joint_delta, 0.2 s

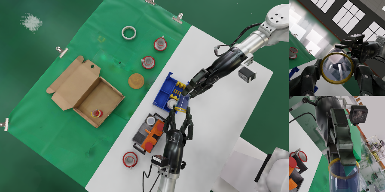R joints 8 59 -106 89 139 -60 -76, 312 -88 313, 30 91 -30, 58 8 81, 41. L joints -7 -33 111 -77 -143 64 -2, 300 -29 313, 37 -93 5, -71 -25 66, 51. Camera 402 84 886, 8 -13 -99, -83 -55 0

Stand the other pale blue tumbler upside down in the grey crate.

R500500500500500500500486 L499501501501500500497522
